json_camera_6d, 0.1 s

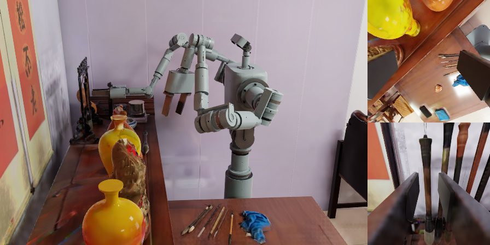R -504 -170 2036, -99 5 -10, -11 -33 94, 27. L -48 -46 1510, -28 92 29, 57 -9 81, 88. Camera 1059, 0 -94 -34
{"right": {"position": [-0.504, -0.170, 2.036], "rotation": [-0.009, -0.941, -0.338, -0.114, -0.335, 0.935], "gripper": 0.027}, "left": {"position": [-0.048, -0.046, 1.510], "rotation": [-0.770, -0.394, 0.502, 0.575, -0.087, 0.814], "gripper": 0.088}}

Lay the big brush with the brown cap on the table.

{"right": {"position": [-0.509, -0.170, 2.035], "rotation": [-0.008, -0.939, -0.345, -0.113, -0.342, 0.933], "gripper": 0.026}, "left": {"position": [-0.048, -0.046, 1.510], "rotation": [-0.771, -0.393, 0.501, 0.574, -0.088, 0.814], "gripper": 0.088}}
